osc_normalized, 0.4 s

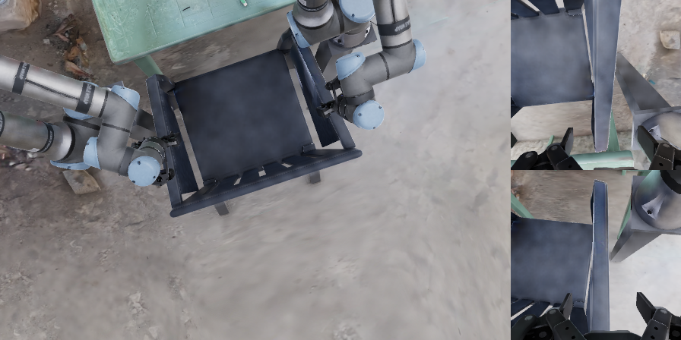R -232 -291 95, 34 4 -94, 11 -99 -1, 88. L -162 273 104, 39 -4 -92, 12 99 1, 87. Camera -410 -5 1597, 3 2 -100, -33 -94 -3

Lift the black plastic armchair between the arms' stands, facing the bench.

[-0.014, -0.003, 0.027, 0.000, 0.000, 0.000, -0.99, -0.013, 0.001, 0.022, 0.000, 0.000, 0.000, -1.00]
